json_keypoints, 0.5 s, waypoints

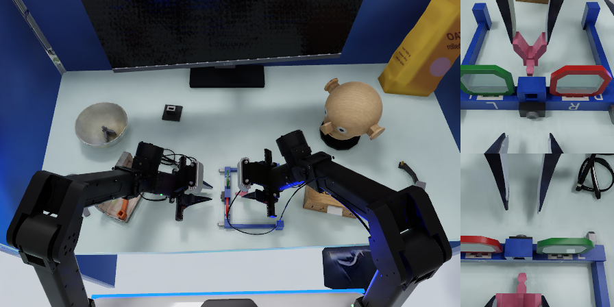R 314 -55 52, 3 69 -72, 100 -3 1, 31. L 316 46 34, -2 -87 -49, -100 2 0, 31. Camera -4 -5 864, 46 -1 -89, -2 -100 0
{"right": {"points": [310.9, -137.8, 138.4, 288.8, -53.9, 51.6, 340.1, -55.4, 52.3]}, "left": {"points": [317.9, 150.6, 92.7, 290.5, 46.7, 33.6, 341.3, 45.7, 33.5]}}

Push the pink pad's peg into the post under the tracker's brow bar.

{"right": {"points": [309.9, -137.7, 138.2, 302.2, -52.4, 53.5, 322.2, -52.8, 53.6]}, "left": {"points": [316.1, 122.1, 76.9, 287.8, 18.2, 17.9, 339.8, 17.3, 17.6]}}
